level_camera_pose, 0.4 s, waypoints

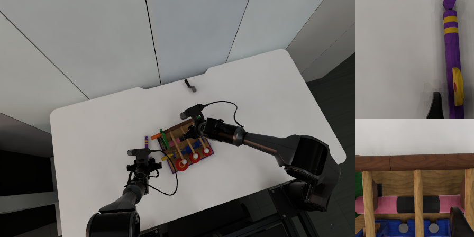R 82 793 208, -12 96 26, 90 0 43, 31. L -140 890 89, -3 87 49, 100 0 7, 37. Camera 916, 0 95 31, 100 0 0
R520698302488596526590500543031 L465722272497587549600500507037

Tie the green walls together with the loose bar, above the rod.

L465725275496587550600500508037
